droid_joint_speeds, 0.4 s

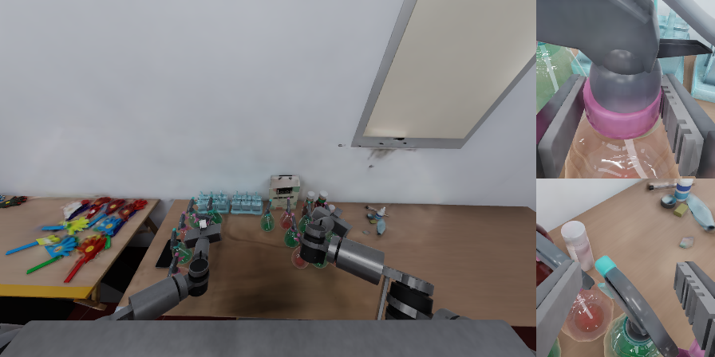R joints 134 -105 20 46 -17 -95 -74, 541 -322 254, 58 -59 -57, -71 -70 1, 41. L joints -93 -99 133 -58 84 56 -105, 571 305 179, 90 24 -37, 26 -96 0, 31. Torso joints 85. Base. Camera 77 0 895, 75 0 -66, 0 -100 0

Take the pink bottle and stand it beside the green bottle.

[0.00, 0.00, 0.00, 0.00, 0.00, 0.00, 0.00, 0.49, -0.10, 0.09, 0.11, 0.21, -0.05, 0.01, -0.24, 1.00, 0.000, 0.000, 0.000, 0.000]
